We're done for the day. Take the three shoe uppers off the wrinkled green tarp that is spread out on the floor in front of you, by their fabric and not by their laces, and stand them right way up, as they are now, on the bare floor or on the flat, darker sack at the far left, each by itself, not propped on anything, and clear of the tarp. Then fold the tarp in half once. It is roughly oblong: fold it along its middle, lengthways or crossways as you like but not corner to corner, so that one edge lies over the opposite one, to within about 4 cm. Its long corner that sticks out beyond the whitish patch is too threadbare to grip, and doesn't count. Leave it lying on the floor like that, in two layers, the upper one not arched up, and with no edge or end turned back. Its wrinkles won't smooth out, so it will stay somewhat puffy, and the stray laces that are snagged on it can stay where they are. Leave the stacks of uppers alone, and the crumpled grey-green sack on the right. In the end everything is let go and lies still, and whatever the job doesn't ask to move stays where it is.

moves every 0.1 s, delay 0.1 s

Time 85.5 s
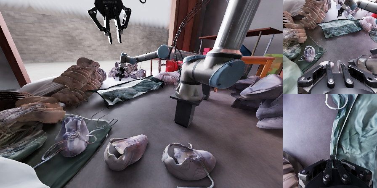C522 R431579562476597500569517430005 L475489358499593537589484542030

R503479498500500500520
R504479499500500500530
R504478499500500500521
R505478498500500500521
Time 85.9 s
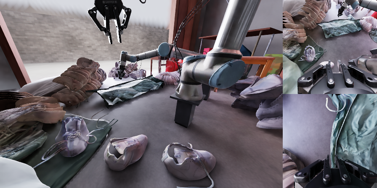C522 R432574562476597499569517430025 L475489358499593537589484542030

R505480499500500500521
R505479498501500500531
R505479498500500500521
R505478498500500500521
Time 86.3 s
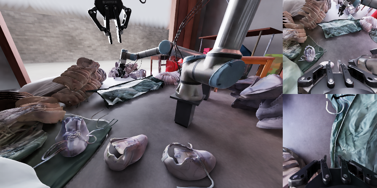C522 R433569561476597499569517430046 L475489358499593537589484542030

R505480498500500500521
R505479498500500500531
R505479498500500500520
R505477499500500500520
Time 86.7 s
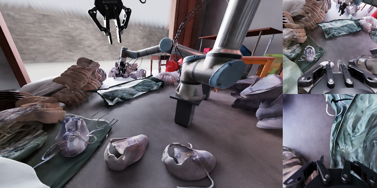C522 R434564561476597499569517430067 L475489358499593537589484542030

R505480499500500500520
R503485499500500500510
R502490500
R501495500
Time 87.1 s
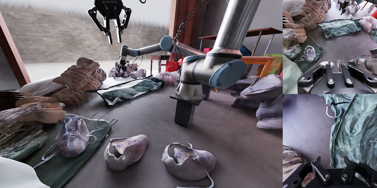C522 R435559560476597499569517430087 L475489358499593537589484542030

R501497500
hold
hold
hold
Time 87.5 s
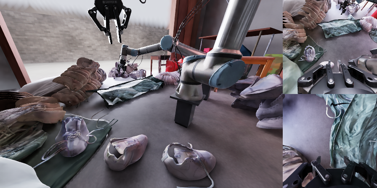C522 R435558560476597499569517430087 L475489358499593537589484542030

hold
hold
hold
hold
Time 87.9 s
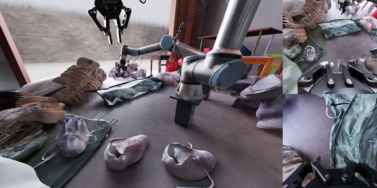C522 R435558560476597499569517430087 L475489358499593537589484542030

hold
hold
hold
hold
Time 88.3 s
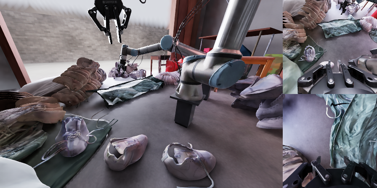C522 R435558560476597499569517430087 L475489358499593537589484542030

hold
hold
hold
hold
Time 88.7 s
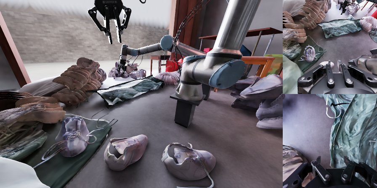C522 R435558560476597499569517430087 L475489358499593537589484542030

done
